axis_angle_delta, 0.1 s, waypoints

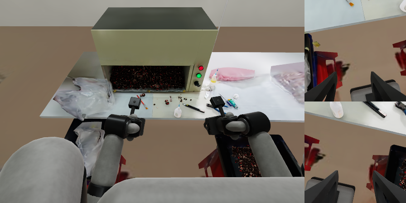R 452 -198 168, 57 13 -82, 21 -98 -1, 48. L 457 132 162, 58 -11 -80, -20 -98 -1, 47. Base. Camera 66 57 717, 69 0 -72, 0 -100 -1

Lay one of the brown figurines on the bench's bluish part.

right position: -0.1 0.1 -0.1; rotation: 0.70 0.67 0.24 0.6; gripper: 4.9
left position: -0.1 0.1 0.1; rotation: 0.77 -0.64 -0.01 0.4; gripper: 4.6
base: 0.9 0.3 -0.1
